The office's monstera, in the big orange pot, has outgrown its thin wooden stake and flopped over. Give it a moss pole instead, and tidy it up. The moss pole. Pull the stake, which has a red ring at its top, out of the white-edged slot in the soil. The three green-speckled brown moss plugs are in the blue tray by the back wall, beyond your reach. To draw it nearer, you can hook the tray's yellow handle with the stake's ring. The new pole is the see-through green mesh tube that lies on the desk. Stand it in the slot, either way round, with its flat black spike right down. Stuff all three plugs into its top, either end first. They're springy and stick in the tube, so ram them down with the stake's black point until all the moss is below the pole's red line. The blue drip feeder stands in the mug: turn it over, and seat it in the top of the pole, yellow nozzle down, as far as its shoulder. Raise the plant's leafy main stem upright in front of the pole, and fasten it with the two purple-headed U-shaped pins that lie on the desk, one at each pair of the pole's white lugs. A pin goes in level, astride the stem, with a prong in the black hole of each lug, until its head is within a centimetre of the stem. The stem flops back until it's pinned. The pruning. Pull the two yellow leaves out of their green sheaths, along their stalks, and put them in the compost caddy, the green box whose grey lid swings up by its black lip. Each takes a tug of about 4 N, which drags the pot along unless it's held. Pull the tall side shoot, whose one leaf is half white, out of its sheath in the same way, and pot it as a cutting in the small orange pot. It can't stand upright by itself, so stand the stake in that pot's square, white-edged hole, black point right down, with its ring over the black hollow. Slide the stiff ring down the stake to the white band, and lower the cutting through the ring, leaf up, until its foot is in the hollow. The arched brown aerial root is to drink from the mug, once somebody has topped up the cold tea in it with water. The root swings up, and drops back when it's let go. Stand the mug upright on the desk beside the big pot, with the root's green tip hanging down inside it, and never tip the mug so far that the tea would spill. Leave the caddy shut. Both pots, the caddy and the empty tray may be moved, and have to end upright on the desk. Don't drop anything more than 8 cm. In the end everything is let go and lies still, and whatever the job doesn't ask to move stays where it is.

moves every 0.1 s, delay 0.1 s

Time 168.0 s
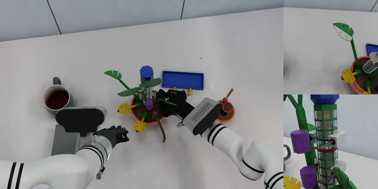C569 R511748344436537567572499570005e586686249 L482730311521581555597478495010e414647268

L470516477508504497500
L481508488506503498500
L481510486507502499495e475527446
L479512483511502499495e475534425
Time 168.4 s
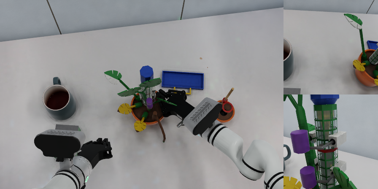C569 R511748344436537567572499570005e586686249 L474734305526575561596477487009e403654253

L471522473510499499500
L473520476512500501496
L473519478513499503500
L478516481511499503500e513516419
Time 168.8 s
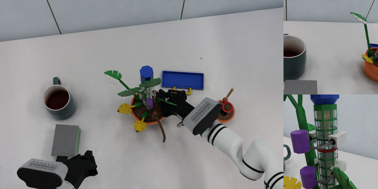C569 R511748344436537567572499570005e586686249 L462741296526561575597481482000e398665220

L479516483512498505500e526517419
L476519482512496505500
L484515485509497504500
L486508496508497505500
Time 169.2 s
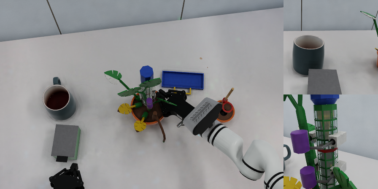C569 R511748344436537567572499570005e586686249 L454747291520550584598490483000e405670198

L486507499506496505500
L488506499505496504500e516509488
L491505499504497502500e515508488
L493506497503497502500
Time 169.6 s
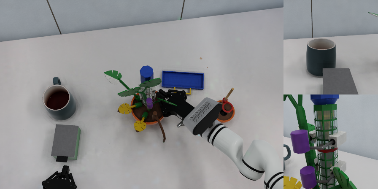C569 R511748344436537567572499570005e586686249 L448750290513545588599496488000e409673195

L494503499503498502500
L496501501503498501500
L496502501502498501500
L496502501502498501500
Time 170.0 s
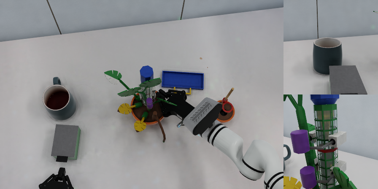C569 R511748344436537567572499570005e586686249 L445752290509542590600499491000e412675194

L496502501502498501500
L497501501e509504494
Le507502494
L501501498
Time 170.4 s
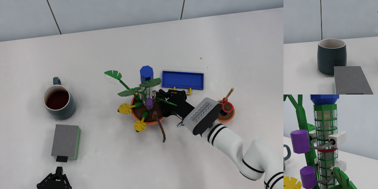C569 R511748344436537567572499570005e586686249 L444752290507541591600501492000e414676193

L502501499
hold
hold
hold
